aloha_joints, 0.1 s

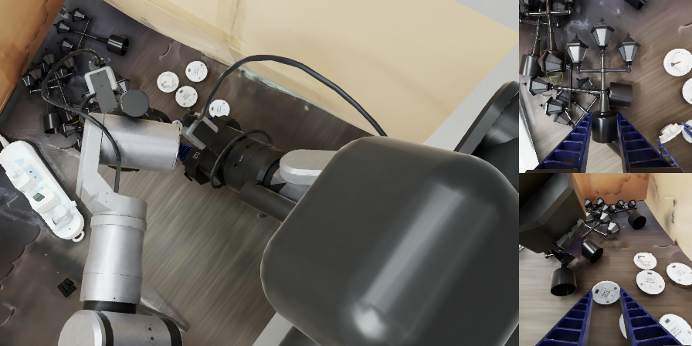R joints 3 -8 34 -99 45 34 -34, 414 -86 27, 89 9 -45, 7 -100 -5, 36. L joints -64 12 -54 -61 34 70 62, 482 -26 41, 38 -11 -92, -52 -85 -12, 33. Camera 138 43 1121, 10 -14 -98, -80 -60 0
[-1.115, 0.210, -0.950, -1.071, 0.599, 1.217, 1.090, 0.32, 0.052, -0.141, 0.590, -1.723, 0.782, 0.598, -0.585, 0.35]

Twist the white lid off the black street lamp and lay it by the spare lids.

[-1.116, 0.215, -0.951, -1.067, 0.595, 1.214, 1.088, 0.00, 0.052, -0.142, 0.590, -1.723, 0.782, 0.598, -0.585, 0.00]
